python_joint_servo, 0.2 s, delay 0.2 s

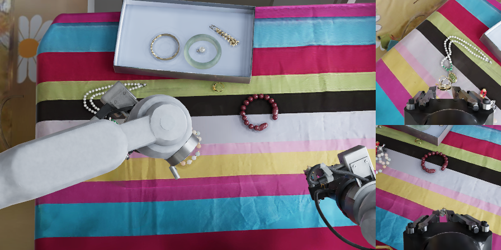R joints 51 19 -112 123 104 -24 27, 435 -236 66, 46 19 -87, 38 -92 0, 12. L joints -24 -63 70 -94 -156 -27 -86, 515 124 71, 25 27 -93, 72 -69 0, 29. Camera 170 13 1119, 33 -1 -94, -4 -100 0
right.servo_j([0.883, 0.325, -1.958, 2.141, 1.822, -0.418, 0.476])
right.gripper.move(0.012)
left.servo_j([-0.413, -1.099, 1.222, -1.641, -2.721, -0.463, -1.503])
left.gripper.move(0.029)

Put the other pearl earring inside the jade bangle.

right.servo_j([0.879, 0.346, -1.948, 2.131, 1.853, -0.414, 0.484])
right.gripper.move(0.000)
left.servo_j([-0.417, -1.113, 1.222, -1.571, -2.720, -0.325, -1.449])
left.gripper.move(0.000)
